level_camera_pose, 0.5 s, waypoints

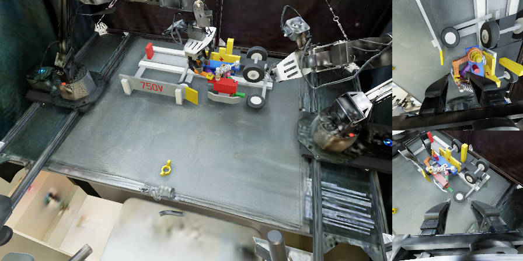R 233 493 578, -37 70 61, 86 1 51, 44. L 19 551 675, 3 100 0, 46 -1 89, 38. Camera 708, -1 81 59, 100 1 0
R558623395463570561586501551044 L505638419503600500546499589038

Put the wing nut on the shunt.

R558624395465571561586499551044 L504633418504600500547499588038
